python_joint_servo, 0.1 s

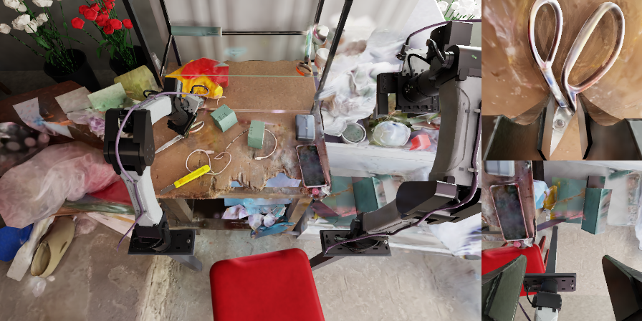R joints -11 87 110 -86 -4 -10, 281 -358 300, 46 -1 -89, 1 -100 1, 87. L joints -4 115 79 -34 6 28, 415 284 17, 32 -12 -94, -52 -85 -7, 25. Camera -164 37 855, 48 2 -88, 1 -100 -2
right.servo_j([-0.193, 1.511, 1.924, -1.507, -0.077, -0.183])
right.gripper.move(0.087)
left.servo_j([-0.061, 2.006, 1.375, -0.600, 0.100, 0.481])
left.gripper.move(0.025)

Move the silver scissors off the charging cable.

left.servo_j([-0.057, 2.008, 1.369, -0.542, 0.083, 0.484])
left.gripper.move(0.000)
